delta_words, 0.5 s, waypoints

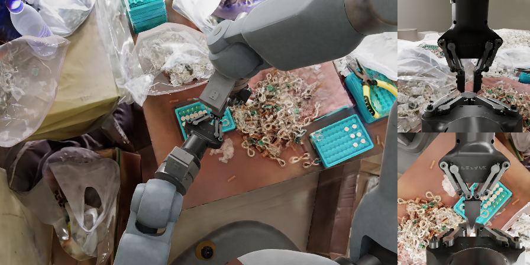R 64 999 317, 0 100 0, -86 0 51, 15. L 60 990 315, 48 33 81, 86 1 -51, 0. Camera 1117, 0 97 24, 100 0 0

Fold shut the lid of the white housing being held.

R left 1 up 1 tipaway 0 close 3 L down 6 near 1 tipnear 1
